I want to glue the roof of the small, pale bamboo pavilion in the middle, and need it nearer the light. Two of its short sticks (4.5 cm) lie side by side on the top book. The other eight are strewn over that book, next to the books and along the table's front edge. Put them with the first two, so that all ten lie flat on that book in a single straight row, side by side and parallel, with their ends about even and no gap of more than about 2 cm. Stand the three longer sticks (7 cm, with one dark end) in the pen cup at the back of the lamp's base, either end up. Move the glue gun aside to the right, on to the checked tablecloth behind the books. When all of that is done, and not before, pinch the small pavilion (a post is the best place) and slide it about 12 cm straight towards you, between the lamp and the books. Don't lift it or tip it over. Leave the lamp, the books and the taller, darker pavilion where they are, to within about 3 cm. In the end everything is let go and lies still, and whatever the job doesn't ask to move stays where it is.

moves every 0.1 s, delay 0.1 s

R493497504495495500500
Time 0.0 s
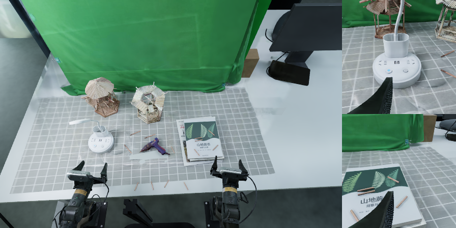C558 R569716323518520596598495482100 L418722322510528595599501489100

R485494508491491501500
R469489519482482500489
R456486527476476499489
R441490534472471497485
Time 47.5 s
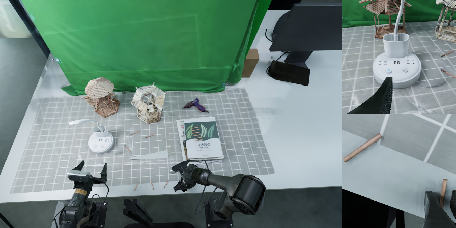C558 R523756302499600501589500545020 L418722322510528595599501489100

hold
hold
hold
R500500500499500500481
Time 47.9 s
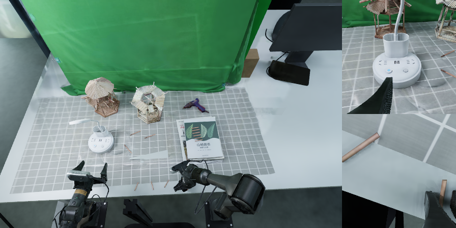C558 R523756302500600500589500545020 L418722322510528595599501489100

R500500500499500500481
R500500500500500500493
hold
hold
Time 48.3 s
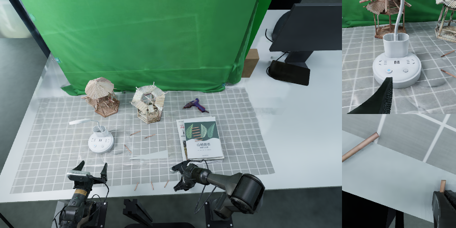C558 R523756302500600500589500545003 L418722322510528595599501489100

hold
R498489502500499500498
R497478505500497500498
R489464524501488501498
R483456543502479502498
R482456562504470502498
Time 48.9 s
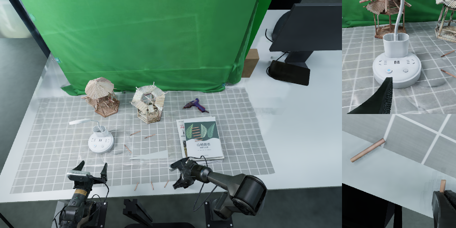C558 R521750306499600499587501550003 L418722322510528595599501489100

R486461571504465500498
R495469577504462498498
R502474581504461497498
R512481582504461497498
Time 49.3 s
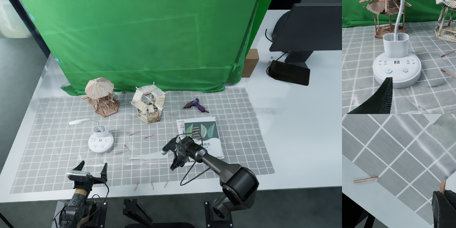C558 R515738329496600502563501577003 L418722322510528595599501489100

R519485582504461497498
R528491580504462496498
R535495578504462495498
R541501576505464495498
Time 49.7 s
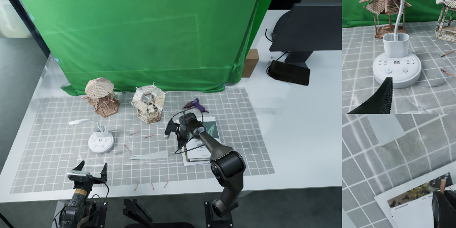C558 R520735356496600504527497596003 L418722322510528595599501489100

R545505573506466495498
R544512559504470495498
R542517546502474495498
R529517526500483496498
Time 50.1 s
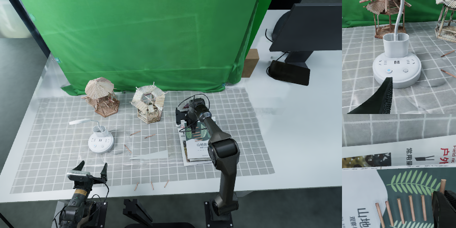C558 R532739379497600508492492599003 L418722322510528595599501489100

R517516513498490497498
R508512505499495498498
R504509504499498499498
R502504503
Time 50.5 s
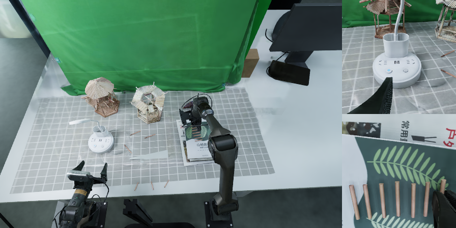C558 R538745382498600504481495598003 L418722322510528595599501489100

R502501503
R502499503
R502498503
R502498503
R502499503
R502499503
R502499503
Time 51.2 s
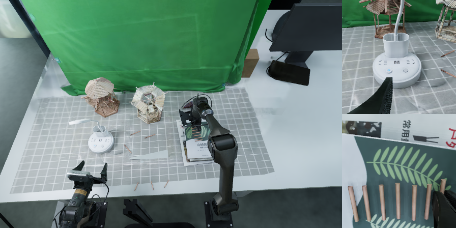C558 R538746383498600504480496598003 L418722322510528595599501489100

R502499502
R502499501
hold
hold
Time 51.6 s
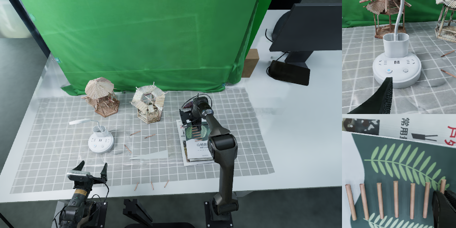C558 R538746383499600504480496598003 L418722322510528595599501489100

hold
hold
R500499500501500500514
R500499500501500500507
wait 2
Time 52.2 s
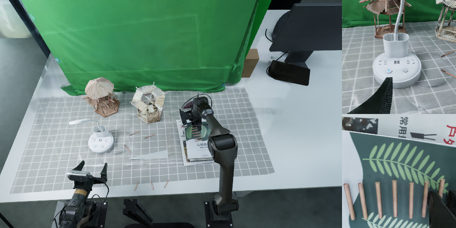C558 R538746383499600505480495598010 L418722322510528595599501489100

hold
hold
hold
R499490501
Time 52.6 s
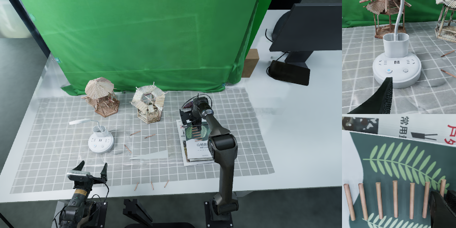C558 R538746383499600505480495598009 L418722322510528595599501489100

R498481502502499500500
R482473495503495501500
R467468487504491501500
R452473469502485500500
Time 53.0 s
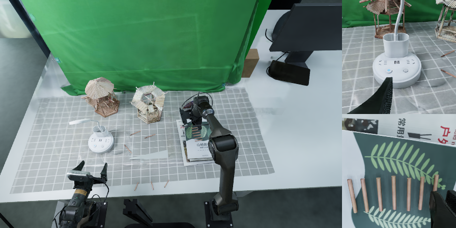C558 R537741383498600508478492597009 L418722322510528595599501489100

R444482452498481499500
R446492438495480498506
R451497433493480498506
R457501430494479498507
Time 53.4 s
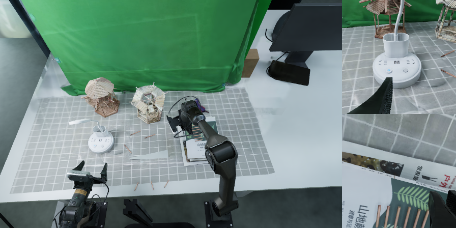C558 R520735369497600508459492591012 L418722322510528595599501489100

R459503428496479498500
R463506426497478499505
R466508426498478499500
R473512425498478500500
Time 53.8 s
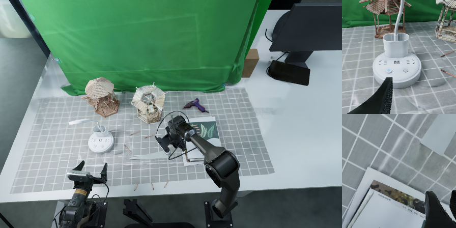C558 R509735345500600503438498579020 L418722322510528595599501489100

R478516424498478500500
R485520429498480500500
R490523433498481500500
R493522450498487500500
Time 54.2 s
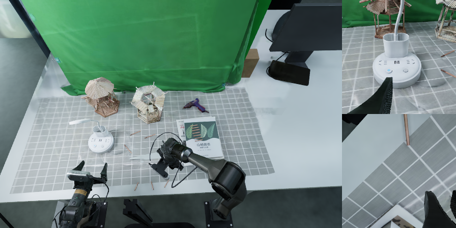C558 R503740321501600501420500560020 L418722322510528595599501489100

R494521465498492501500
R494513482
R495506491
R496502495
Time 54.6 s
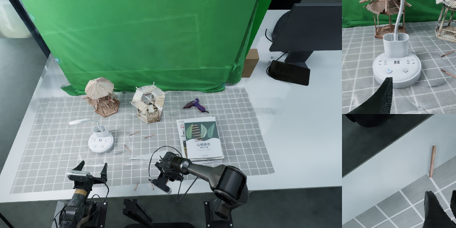C558 R502746311501600501414500551020 L418722322510528595599501489100

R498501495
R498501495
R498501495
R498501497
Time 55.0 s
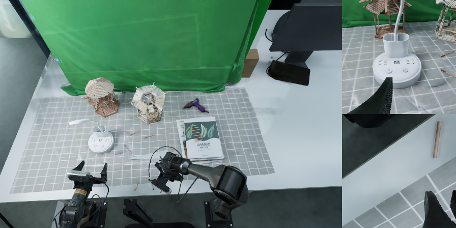C558 R502746310500600501414500551020 L418722322510528595599501489100

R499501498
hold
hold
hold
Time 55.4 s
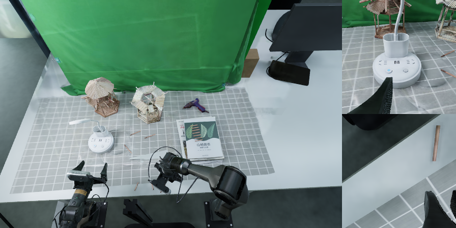C558 R502746309500600500414500552020 L418722322510528595599501489100

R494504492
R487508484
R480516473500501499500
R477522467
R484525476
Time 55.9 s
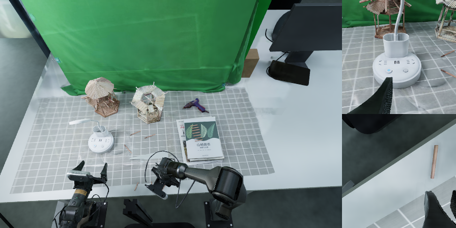C558 R497749304500600500414500552020 L418722322510528595599501489100

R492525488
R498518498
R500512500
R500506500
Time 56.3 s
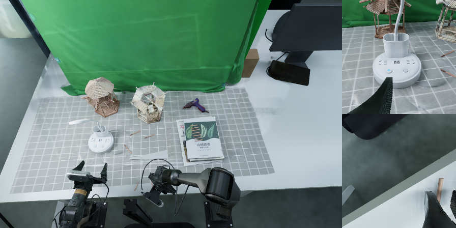C558 R494755299500600500415500552020 L418722322510528595599501489100

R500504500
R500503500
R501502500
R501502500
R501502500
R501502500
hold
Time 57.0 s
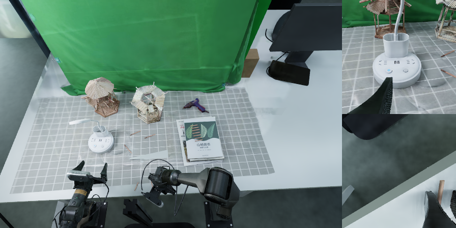C558 R494756299501600500415500552020 L418722322510528595599501489100

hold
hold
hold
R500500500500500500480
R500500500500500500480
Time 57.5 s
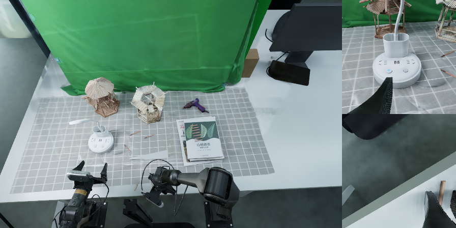C558 R494756299501600500415501552014 L418722322510528595599501489100

R500500500500500500493
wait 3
R499489504500501501498
R498478507
R495468529501507502498
